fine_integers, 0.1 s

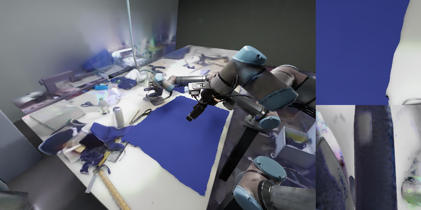R 956 -160 124, 50 -50 -71, 51 -50 70, 24. L 374 377 404, 46 3 -89, -2 100 2, 87. Camera 250 837 779, 45 -68 -58, -83 -55 0
95579,-15988,12351,22081,9233,3728,2382,37386,37677,40380,-263,26671,311,8701

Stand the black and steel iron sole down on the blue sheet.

95406,-15895,14181,22046,9334,3776,33,37386,37677,40380,-263,26671,311,8702
